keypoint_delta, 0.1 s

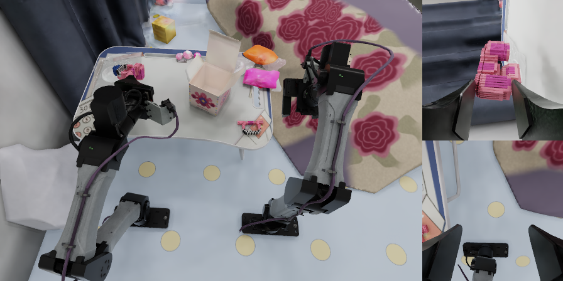R 279 601 434, 1 88 48, 100 2 -5, 87. L -211 532 473, 21 25 95, -2 97 -25, 47. Camera 638, 2 87 49, 100 -2 0

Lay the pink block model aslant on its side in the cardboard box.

R500500500 L508479503508457509501544487
